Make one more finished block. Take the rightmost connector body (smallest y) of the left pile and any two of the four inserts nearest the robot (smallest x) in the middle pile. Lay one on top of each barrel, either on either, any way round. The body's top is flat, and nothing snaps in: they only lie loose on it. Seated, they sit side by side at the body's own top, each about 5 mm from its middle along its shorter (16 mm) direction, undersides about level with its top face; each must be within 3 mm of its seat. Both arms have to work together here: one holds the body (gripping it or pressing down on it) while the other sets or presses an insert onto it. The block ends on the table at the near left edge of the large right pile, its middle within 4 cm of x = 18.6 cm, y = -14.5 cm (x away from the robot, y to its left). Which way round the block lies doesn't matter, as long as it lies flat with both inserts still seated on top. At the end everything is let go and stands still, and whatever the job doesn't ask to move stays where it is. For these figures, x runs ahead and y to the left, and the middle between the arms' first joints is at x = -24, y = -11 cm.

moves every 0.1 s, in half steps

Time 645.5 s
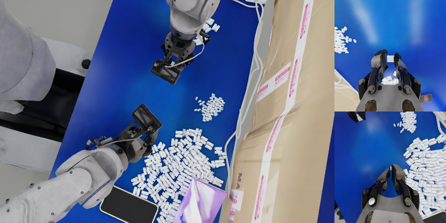C578 R489688275550568554571504429002e391628205 L504692321486594469410501543017e483587397

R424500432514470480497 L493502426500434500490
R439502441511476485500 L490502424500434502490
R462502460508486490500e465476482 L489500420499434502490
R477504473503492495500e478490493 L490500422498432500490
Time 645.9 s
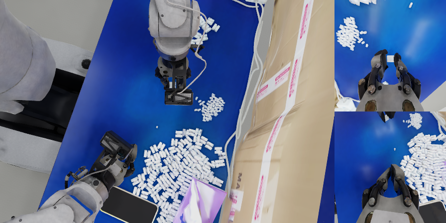C578 R478687266547558566581501442000e381619197 L504692305504594466400501492017e483591393

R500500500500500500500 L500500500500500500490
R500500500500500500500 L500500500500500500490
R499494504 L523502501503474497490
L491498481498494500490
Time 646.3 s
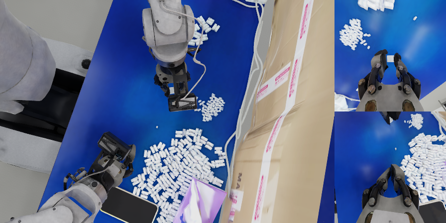C578 R478687266546558567582501443000e381619197 L505692303507594466401502485017e483593391

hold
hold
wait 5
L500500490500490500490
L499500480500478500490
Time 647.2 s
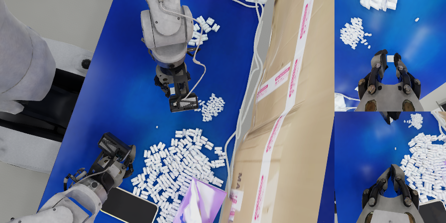C578 R478687265546558567582501443000e381619197 L505692302509594467402502479017e483594390

L493500454499462502490
L491500438499450502490
L492504430499444502490
L492508430499444502490
